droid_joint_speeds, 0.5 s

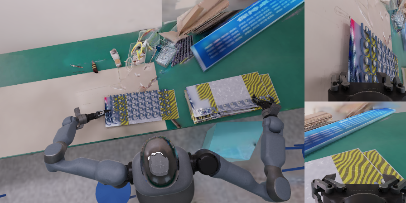R joints -128 33 91 93 76 -21 -4, 364 -754 200, 78 -32 -54, -38 -93 0, 102. L joints -14 -21 89 -65 -115 36 49, 474 341 41, 32 -78 -54, 0 -57 82, 63. Camera -3 -5 1428, 34 0 -94, -15 -99 -5

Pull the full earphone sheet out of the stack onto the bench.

[0.00, 0.00, 0.00, 0.00, 0.00, 0.00, 0.00, 0.00, -0.83, 0.10, 0.75, -0.05, -0.01, 0.16, 0.20, 0.05]
